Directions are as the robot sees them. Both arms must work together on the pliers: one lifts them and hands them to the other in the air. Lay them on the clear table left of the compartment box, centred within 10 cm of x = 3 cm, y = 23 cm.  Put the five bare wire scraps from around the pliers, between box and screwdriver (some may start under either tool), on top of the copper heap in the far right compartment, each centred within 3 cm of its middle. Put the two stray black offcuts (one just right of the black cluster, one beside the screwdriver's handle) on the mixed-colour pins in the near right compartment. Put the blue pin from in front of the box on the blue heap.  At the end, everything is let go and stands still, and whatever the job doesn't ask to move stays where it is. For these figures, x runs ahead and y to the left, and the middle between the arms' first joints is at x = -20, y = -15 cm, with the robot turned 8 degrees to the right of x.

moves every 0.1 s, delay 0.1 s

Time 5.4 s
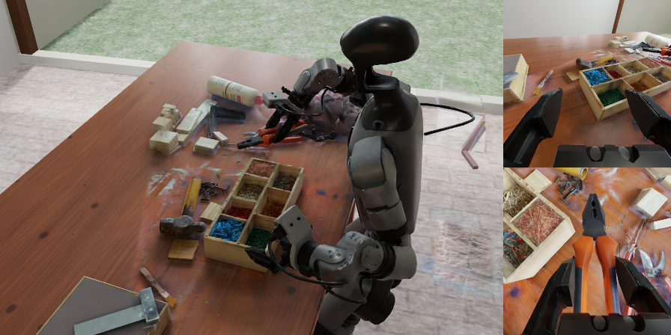C536 R506692545445579472463507593047e572665557 L498682435433525570570493571080e567686424

R496494500
R497495500
R498497501
R499498501
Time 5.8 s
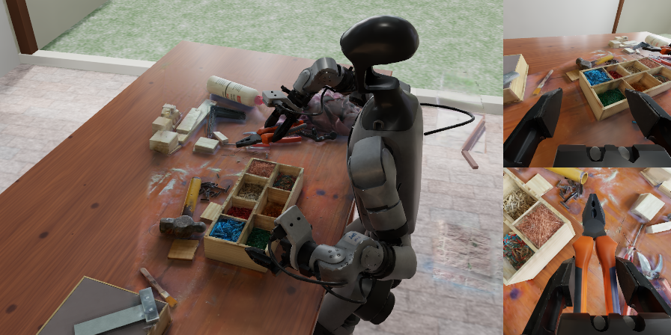C536 R505691545443577472462506592047e572665557 L498682435433525570570493571080e567686424

hold
hold
hold
hold
R499497493500496500490 L500500508498505500478
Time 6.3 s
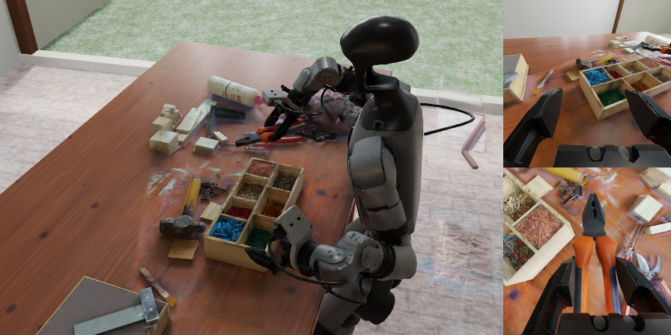C536 R504690545443577472462506592047e572664557 L498682435433525570570493571080e566686424

R498494486500491500490 L499499515497509499478
R497490469500480499490 L498498534492521499487
R497488454499471498490 L498497549488530498500e479483470
R497489443499465498490 L498498560486536498500e466477466
